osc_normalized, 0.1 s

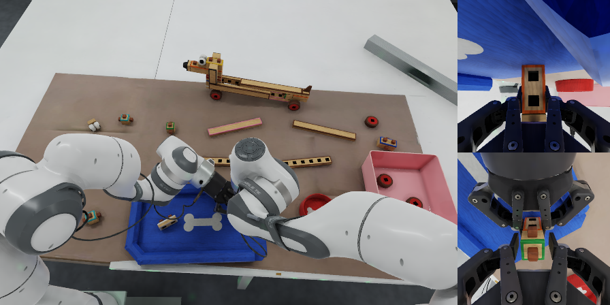R 338 -49 82, -1 -2 -100, 88 -48 1, 49. L 335 -52 44, -40 -78 -49, 89 -46 1, 32. Camera 0 -1 975, 51 1 -86, 6 -100 2

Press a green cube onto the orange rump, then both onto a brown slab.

[0.000, 0.004, 0.064, 0.000, 0.000, 0.000, -0.12, 0.000, 0.000, 0.000, 0.000, 0.000, 0.000, 1.00]
